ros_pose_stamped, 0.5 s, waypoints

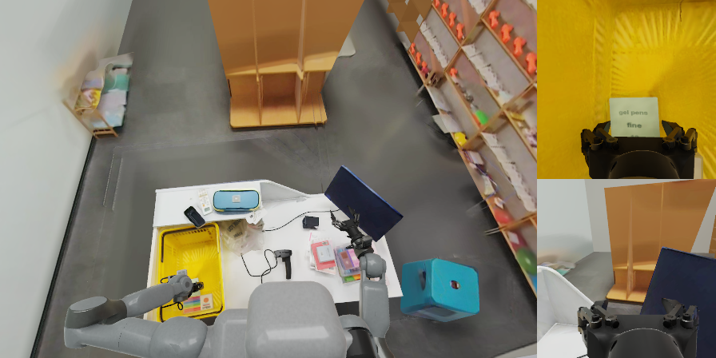R 528 -336 282, 92 25 -29, 26 -97 -2, 89. L 220 402 30, 12 12 -99, 19 -98 -10, 88. Camera 50 -5 1488, 47 0 -88, -2 -100 -2
right_pose: {position: {x: 0.5277, y: -0.3355, z: 0.2823}, orientation: {x: -0.796, y: -0.099, z: -0.590, w: 0.086}}
right_gripper: {position: 0.0894}
left_pose: {position: {x: 0.2195, y: 0.4022, z: 0.0303}, orientation: {x: -0.992, y: -0.092, z: -0.064, w: 0.057}}
left_gripper: {position: 0.0883}

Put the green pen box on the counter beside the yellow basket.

left_pose: {position: {x: 0.2261, y: 0.3946, z: 0.0281}, orientation: {x: -0.993, y: -0.098, z: -0.067, w: 0.020}}
left_gripper: {position: 0.0854}
